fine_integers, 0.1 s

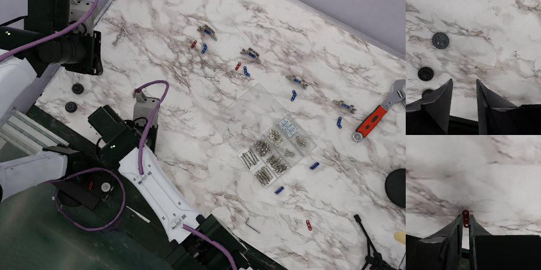R 157 179 22, 32 13 -94, 38 -93 0, 8. L 262 394 122, 44 14 -89, 32 -95 0, 29. Camera 149 -12 770, 15 10 -98, 52 -85 -1
15704,17898,2206,-29739,-5829,-5270,805,26223,39383,12233,-29463,-4796,-7146,2912

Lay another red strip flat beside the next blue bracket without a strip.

15503,17594,4229,-29765,-5896,-5125,0,26222,39383,12231,-29464,-4797,-7145,2954
